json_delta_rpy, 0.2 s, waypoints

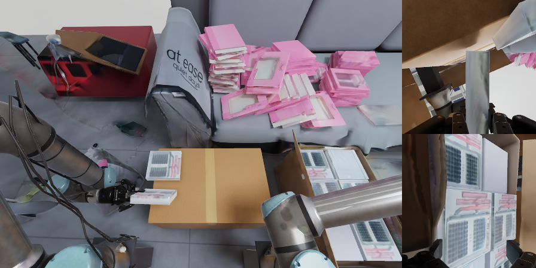R 278 -878 -33, -1 70 -72, -2 72 70, 87. L 238 241 -1, -1 -100 0, 92 -1 40, 30. Camera 67 -28 778, 53 2 -85, 2 -100 -1

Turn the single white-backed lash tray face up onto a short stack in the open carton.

{"right": {"position": {"x": 1.0, "y": 0.0, "z": 10.0}, "rotation": {"roll": -0.2, "pitch": 0.0, "yaw": 0.0}, "grip": 1.00}, "left": {"position": {"x": 1.0, "y": 0.1, "z": 3.0}, "rotation": {"roll": 0.1, "pitch": -4.6, "yaw": 0.0}, "grip": 0.00}}
